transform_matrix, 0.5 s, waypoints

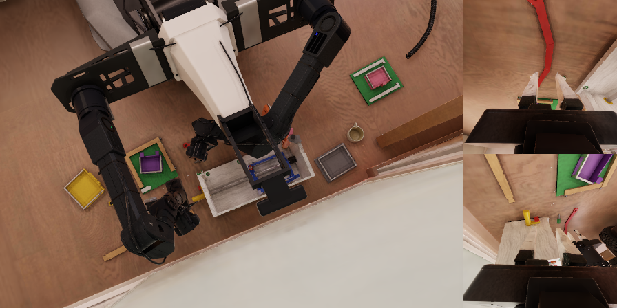R 195 -227 149, -19 18 -97, -97 10 21, 33. L 50 -83 58, -1 -1 -100, 100 8 -1, 28. Camera 328 -115 1494, -13 6 -99, 42 91 0
right matrix: -0.131 -0.973 -0.188 0.195 -0.979 0.096 0.182 -0.227 -0.159 0.208 -0.965 0.149; gripper: 0.033
left matrix: -0.076 0.997 -0.008 0.050 0.997 0.076 -0.007 -0.083 -0.006 -0.009 -1.000 0.058; gripper: 0.028

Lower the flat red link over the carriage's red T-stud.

right gripper: 0.034
left matrix: -0.077 0.997 -0.002 0.052 0.997 0.077 0.003 -0.085 0.003 -0.002 -1.000 0.013
